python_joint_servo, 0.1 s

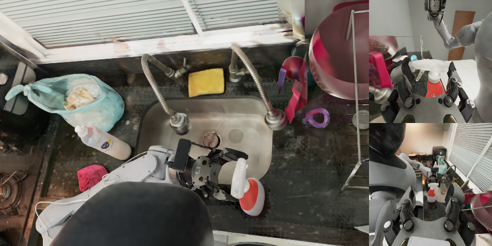R joints -98 -19 154 -117 65 -37 78, 222 -250 481, 14 99 -5, 99 -14 0, 81. L joints 47 -43 -32 -117 36 -38 16, 270 -45 273, -11 -95 30, -99 11 0, 87. Camera 146 -180 978, 31 35 -88, 12 -94 -33
right.servo_j([-1.709, -0.339, 2.696, -2.037, 1.133, -0.639, 1.355])
right.gripper.move(0.081)
left.servo_j([0.819, -0.747, -0.555, -2.049, 0.635, -0.661, 0.282])
left.gripper.move(0.087)

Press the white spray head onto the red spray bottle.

right.gripper.move(0.080)
left.servo_j([0.821, -0.741, -0.539, -2.042, 0.642, -0.661, 0.258])
left.gripper.move(0.060)
